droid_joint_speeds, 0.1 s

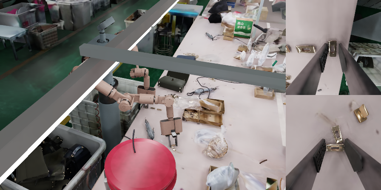R joints -33 98 77 -33 -15 80 73, 642 -293 17, 24 -33 -91, -83 -55 -2, 39. L joints -112 -109 158 -94 -16 118 12, 316 68 13, -1 0 -100, -100 -4 1, 23. Camera 872 -1534 1286, -28 78 -56, 94 34 0

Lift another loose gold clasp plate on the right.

[0.00, 0.00, 0.00, 0.00, 0.00, -0.02, 0.00, 0.61, 0.01, -0.03, -0.01, 0.02, 0.00, 0.00, -0.02, 0.63]
